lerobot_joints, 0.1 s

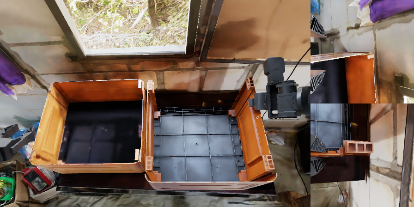R joints 67 -118 -65 -98 -140 45 -45, 525 -302 261, 41 1 -91, 4 -100 1, 5. L joints 17 40 52 -127 31 73 -34, 407 537 276, 80 -6 -59, -8 -100 -1, 59. Camera 152 1 988, 45 8 -89, 4 -100 -6
{"right_j1.pos": 66.6, "right_j2.pos": -118.3, "right_j3.pos": -64.7, "right_j4.pos": -98.3, "right_j5.pos": -140.0, "right_j6.pos": 44.7, "right_j7.pos": -45.4, "right_grip.pos": 6, "left_j1.pos": 17.0, "left_j2.pos": 40.3, "left_j3.pos": 51.9, "left_j4.pos": -126.8, "left_j5.pos": 31.3, "left_j6.pos": 72.6, "left_j7.pos": -33.6, "left_grip.pos": 62}

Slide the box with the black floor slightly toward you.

{"right_j1.pos": 66.6, "right_j2.pos": -118.3, "right_j3.pos": -64.7, "right_j4.pos": -98.3, "right_j5.pos": -140.0, "right_j6.pos": 44.7, "right_j7.pos": -45.4, "right_grip.pos": 0, "left_j1.pos": 13.0, "left_j2.pos": 40.0, "left_j3.pos": 49.0, "left_j4.pos": -127.3, "left_j5.pos": 32.0, "left_j6.pos": 76.2, "left_j7.pos": -29.9, "left_grip.pos": 61}
